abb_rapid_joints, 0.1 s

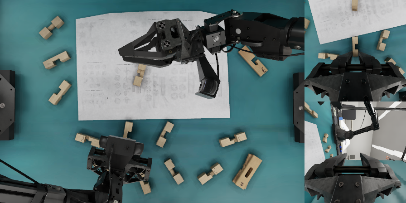R joints -26 15 29 -51 -57 -55, 94 53 231, -27 96 -1, 0 1 100, 48. L joints -29 29 11 -149 -64 55, -103 77 18, 49 -7 -87, -19 -98 -2, 19. Camera -4 6 698, 2 0 -100, 1 -100 0
T_ROB_R: MoveAbsJ [-26.0,14.7,29.0,-51.3,-56.6,-55.4], vmax, fine, tool0;
T_ROB_R: g_MoveTo 48.3;
T_ROB_L: MoveAbsJ [-29.0,29.2,11.3,-149.0,-64.2,55.3], vmax, fine, tool0;
T_ROB_L: g_MoveTo 18.6;

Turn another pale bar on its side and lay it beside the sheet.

T_ROB_R: g_MoveTo 48.6;
T_ROB_L: MoveAbsJ [-27.5,20.9,8.9,-150.1,-71.9,62.0], vmax, fine, tool0;
T_ROB_L: g_MoveTo 0.0;
